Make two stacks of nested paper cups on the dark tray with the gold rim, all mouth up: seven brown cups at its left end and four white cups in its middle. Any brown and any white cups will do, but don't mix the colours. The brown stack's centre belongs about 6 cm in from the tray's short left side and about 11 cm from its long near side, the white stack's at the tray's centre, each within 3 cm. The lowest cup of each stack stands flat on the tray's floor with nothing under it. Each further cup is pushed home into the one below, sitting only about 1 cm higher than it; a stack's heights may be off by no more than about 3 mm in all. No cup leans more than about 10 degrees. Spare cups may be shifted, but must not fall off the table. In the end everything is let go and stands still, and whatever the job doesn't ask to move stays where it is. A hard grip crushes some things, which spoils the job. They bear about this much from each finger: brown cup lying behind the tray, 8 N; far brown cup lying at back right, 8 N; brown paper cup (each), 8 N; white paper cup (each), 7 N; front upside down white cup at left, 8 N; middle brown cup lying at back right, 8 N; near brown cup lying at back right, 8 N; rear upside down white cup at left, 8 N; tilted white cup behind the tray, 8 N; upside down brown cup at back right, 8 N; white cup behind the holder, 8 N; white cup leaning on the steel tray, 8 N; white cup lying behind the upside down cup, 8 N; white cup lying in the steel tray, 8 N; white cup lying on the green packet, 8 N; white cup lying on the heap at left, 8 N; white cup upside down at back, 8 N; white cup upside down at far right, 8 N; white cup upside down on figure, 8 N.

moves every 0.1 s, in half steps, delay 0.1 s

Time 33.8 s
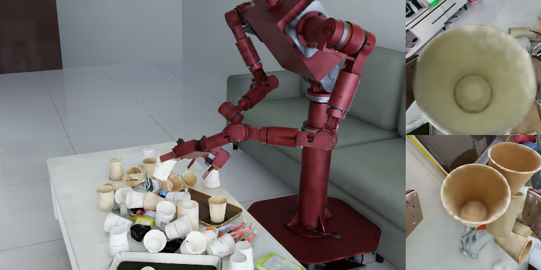C520 R489717720438577485424437488074e574634785 L462671654413542524541536584071e597641620

L501502498
hold
hold
hold
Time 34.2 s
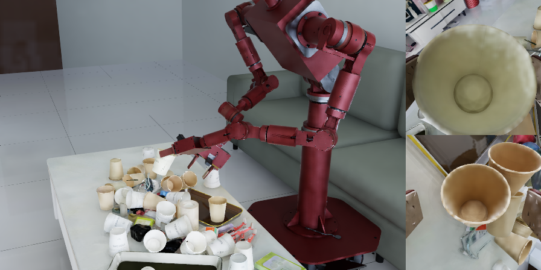C520 R489717720438577485424437488074e574634785 L462669656412541526541535584071e598642621

L533554527507500486500e516506514
L616666591525502456500e555514543
L689730641536504436500e582514562
L624636587520504463500e553508536
L580574555513502477500e532502522
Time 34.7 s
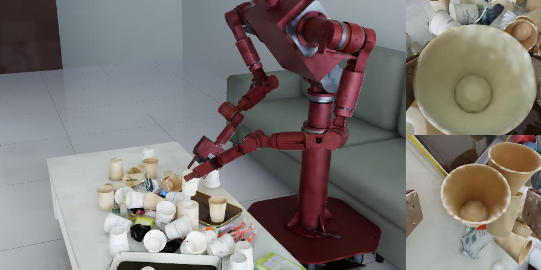C520 R489717720438577485424437488074e574634785 L487701674429560535549508587071e607643628

L544538531507500488500e517502512
L519516513
hold
hold
